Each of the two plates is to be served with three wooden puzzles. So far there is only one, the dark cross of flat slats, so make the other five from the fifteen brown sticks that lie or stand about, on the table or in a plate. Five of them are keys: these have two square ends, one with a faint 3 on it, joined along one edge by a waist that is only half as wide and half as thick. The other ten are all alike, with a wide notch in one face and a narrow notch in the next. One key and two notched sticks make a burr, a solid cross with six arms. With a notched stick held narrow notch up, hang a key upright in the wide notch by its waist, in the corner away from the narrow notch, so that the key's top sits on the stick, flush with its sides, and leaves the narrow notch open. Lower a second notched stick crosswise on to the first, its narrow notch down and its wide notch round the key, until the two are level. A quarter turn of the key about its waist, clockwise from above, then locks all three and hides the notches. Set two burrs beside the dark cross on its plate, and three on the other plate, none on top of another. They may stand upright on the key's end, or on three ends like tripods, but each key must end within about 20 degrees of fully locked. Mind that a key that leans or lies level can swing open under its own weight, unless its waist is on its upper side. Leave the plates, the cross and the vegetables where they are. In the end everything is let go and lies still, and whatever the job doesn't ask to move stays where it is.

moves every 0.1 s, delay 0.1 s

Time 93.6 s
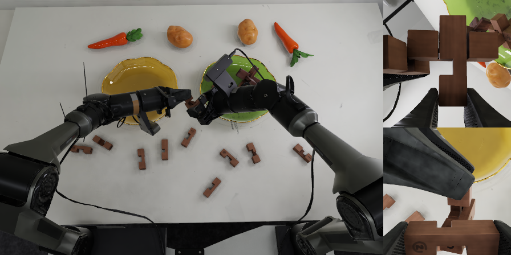C568 R507669334438573529559519579061 L501670343587534536452572549017

R500500494506507494490 L500498501
R499504496505508492490 L500498501
R499507498504508491490 L500498501
R497507501503506492490 L500498501
R495506504502505493490 L500497501
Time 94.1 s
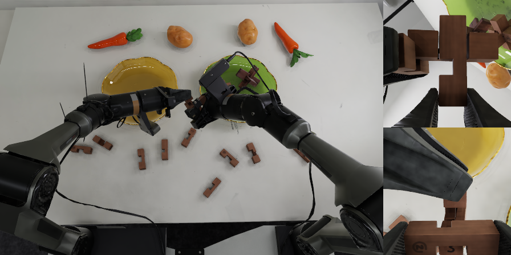C568 R506670335447575540567508574061 L501670342587534536452572549017

R497508504500503492490 L500497501
R498510504498503491490 L500498501
R500506505497502492490 L500498501
R503503506497501494490 L500498501
R503498507498500496490 L500498501
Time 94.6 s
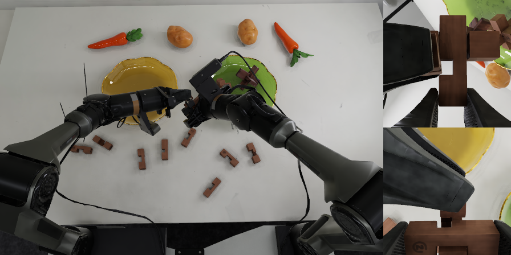C568 R505673337456579543571501570061 L501670343587534536451573549017

R502494508500500497490 L501498500
R500490511503500499490 L501498500
R499487513505500501490 L501499499
R500488511508500504490 L501500498
R502489509512499505490 L501501498
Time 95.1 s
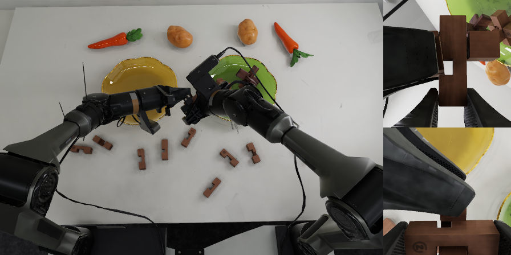C568 R504672338457580542570500571061 L501669343587533537452573549017

R504493507512499506490 L501503498
R505494505511500507490 L500503498
R504492506509500506490 L500503498
R503489507508501506490 L500503499
R500491507506501504490 L500503499
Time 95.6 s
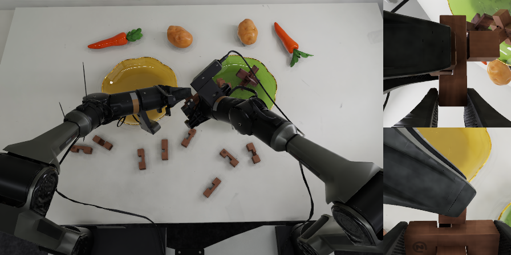C568 R504673339451572549568497573061 L501669343587533537452573549017

R498494508504500504490 L500502499
R497499506502500502490 L500502499
R497503505501501501490 L500502499
R496504503499502500490 L500502499
R496504501498502500490
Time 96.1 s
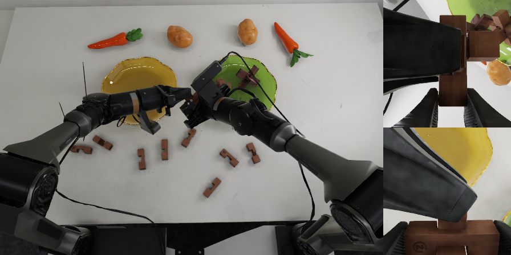C568 R503674339449570550569498573061 L501669343587533536452573549017

R497503501
R497502501498501501490
R498501502
R498500502
R498499502
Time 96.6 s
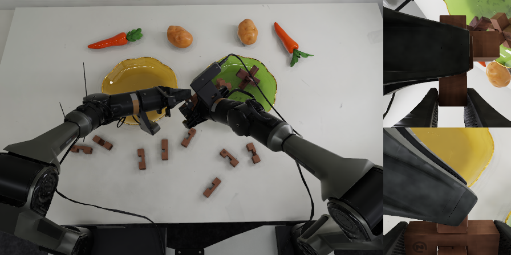C568 R502675339450571550570500571061 L501670343587534536452572549017

R499499502
R499499502
hold
L501498500
L501498499
